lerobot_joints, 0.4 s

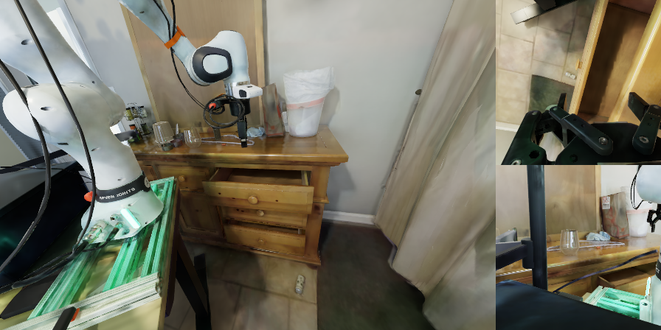R joints -5 -12 17 -153 7 143 26, 408 80 90, 2 3 -100, 33 94 3, 87. Camera 246 -495 299, 24 86 -46, 94 -32 -10
{"j1.pos": -5.2, "j2.pos": -12.2, "j3.pos": 16.5, "j4.pos": -153.1, "j5.pos": 6.8, "j6.pos": 143.4, "j7.pos": 25.7, "grip.pos": 100}

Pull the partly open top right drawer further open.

{"j1.pos": -7.8, "j2.pos": -0.6, "j3.pos": 13.4, "j4.pos": -151.3, "j5.pos": 10.6, "j6.pos": 151.8, "j7.pos": 24.2, "grip.pos": 100}
